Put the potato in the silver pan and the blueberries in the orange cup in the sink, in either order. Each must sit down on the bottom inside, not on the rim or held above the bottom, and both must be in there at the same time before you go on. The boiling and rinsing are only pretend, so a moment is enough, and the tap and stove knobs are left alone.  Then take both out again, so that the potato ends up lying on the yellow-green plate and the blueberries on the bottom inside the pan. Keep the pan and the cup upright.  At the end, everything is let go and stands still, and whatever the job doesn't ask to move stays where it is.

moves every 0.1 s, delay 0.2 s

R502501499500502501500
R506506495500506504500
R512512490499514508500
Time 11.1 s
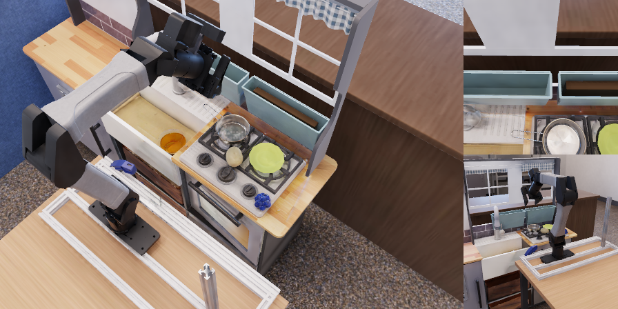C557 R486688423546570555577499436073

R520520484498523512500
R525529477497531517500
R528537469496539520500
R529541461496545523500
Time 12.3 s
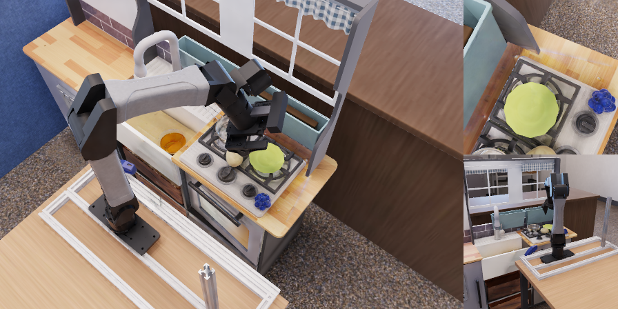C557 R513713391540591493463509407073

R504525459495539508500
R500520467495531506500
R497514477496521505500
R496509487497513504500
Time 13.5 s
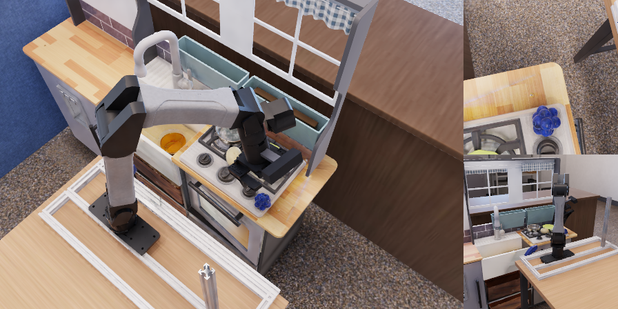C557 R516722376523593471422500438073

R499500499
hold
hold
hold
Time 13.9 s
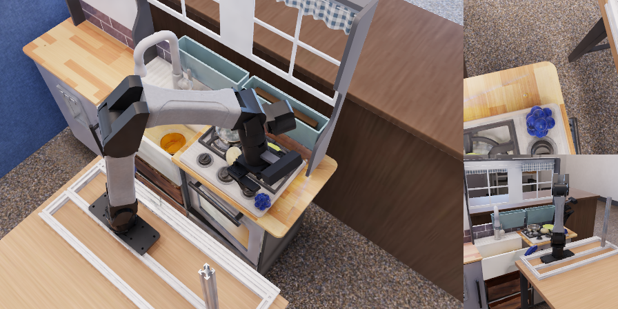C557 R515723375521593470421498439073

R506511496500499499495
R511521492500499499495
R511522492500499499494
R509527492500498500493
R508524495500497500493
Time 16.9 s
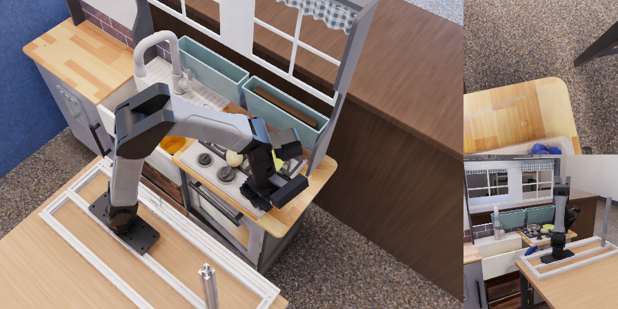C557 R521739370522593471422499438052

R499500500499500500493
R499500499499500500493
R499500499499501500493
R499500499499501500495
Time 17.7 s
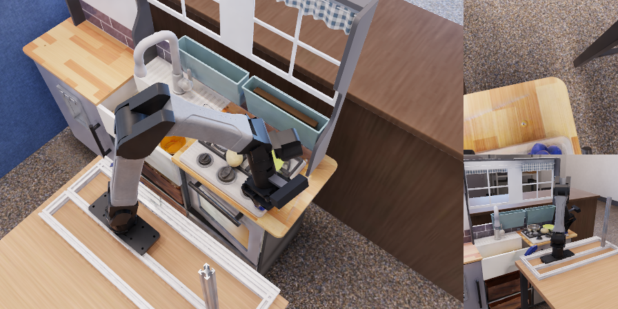C557 R521739369523593470422499438039

hold
R499488500
R498477500
R492465505500494500500
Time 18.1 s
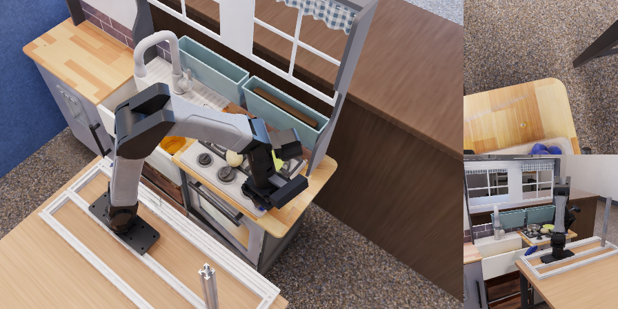C557 R521738369522593470421498438039

R488456511501489498500
R477460518501482497500
R470467523502476496500
R464481525502473498500
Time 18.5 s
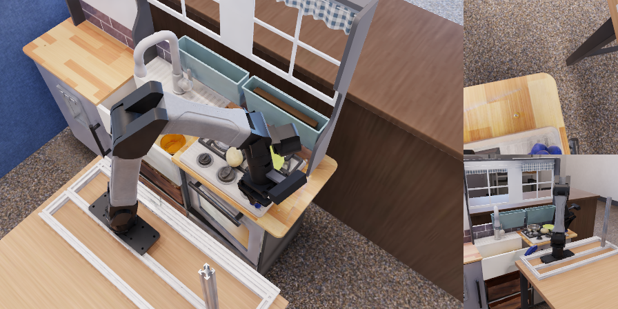C557 R516731371521593470425496434039

R460492525502471500500
R464494528502471499500
R468492530503471497500
R472490533504471496500
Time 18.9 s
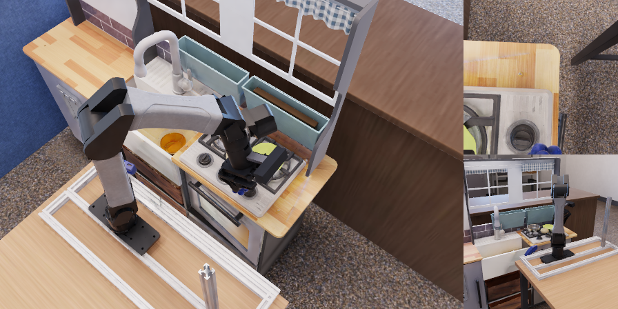C557 R502728377526593475445493417039

R474491534505471496500
R474492535505471496500
R473493536505471497500
R473493536505472497500
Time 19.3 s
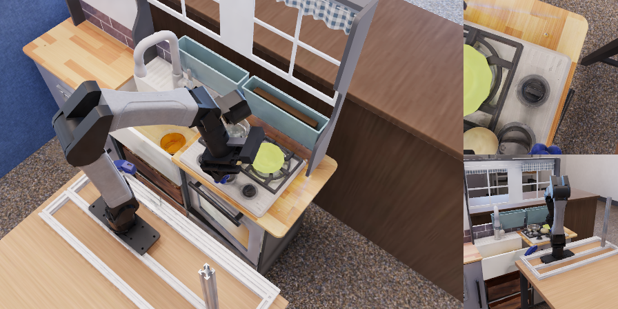C557 R491727385532593483471493405039

R473493536505472497500
R472493536505472498500
R471493536505472498500
R471494537505473498500
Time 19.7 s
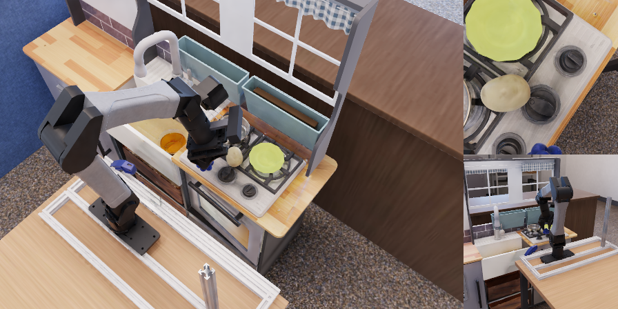C557 R481727395535593493499493400039

R471496538505473498500
R472498539506473499500
R474499541506473499500
R474502543505474500500
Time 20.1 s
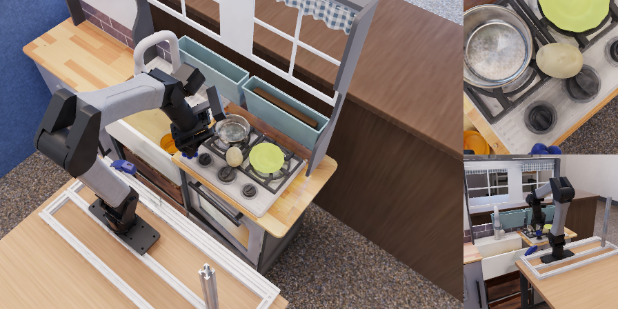C557 R471727405536593503526493404039

R474505544504474500500
R482502537505480500500
R484502537507484500500
R485503538508487499500
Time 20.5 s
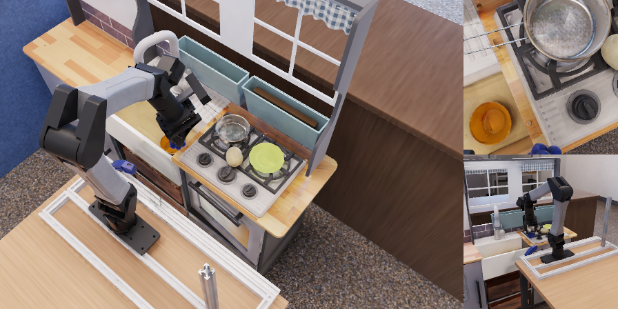C557 R461731414533594509550491414039

R484505539508488499500
R484504537508490500500
R492498530508494500500
R494497526508497500500
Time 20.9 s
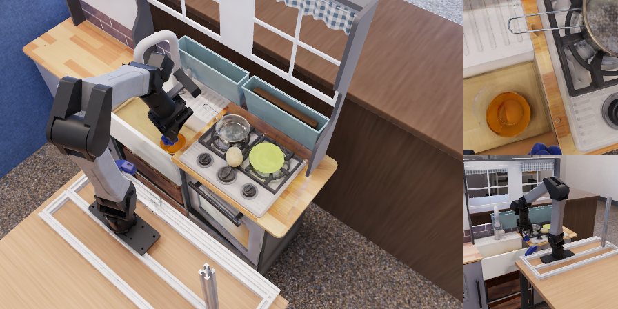C557 R456735420531594513559491420039

R494497525509498500500
R492498525508498500500
R493499523508498500500
R494499521507499500500
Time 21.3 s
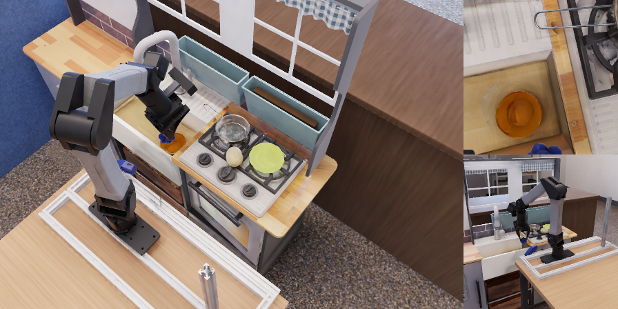C557 R454737423531594515561492421039

R495499520507499500500
R495499519507500500500
R495499519506500499500
R497498517506500499500
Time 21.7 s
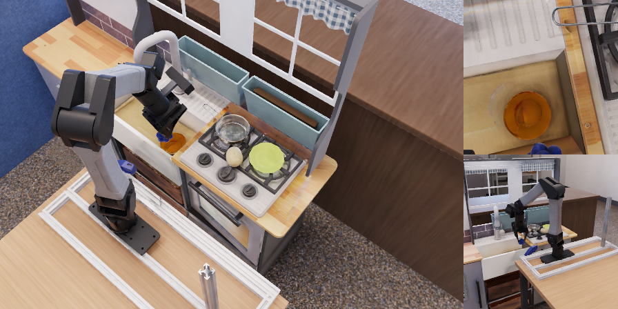C557 R452739425530594516562493422039

R498496515506500499500
R500494514506500500500
R500493514506499500500
R500493513506499500500
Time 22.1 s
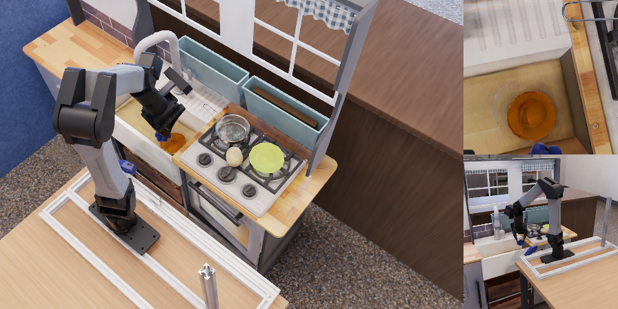C557 R451740426531594516562493422039

R500493513506499500500
R500494512506499500500
R500494510505499500500
R499494508503499500500
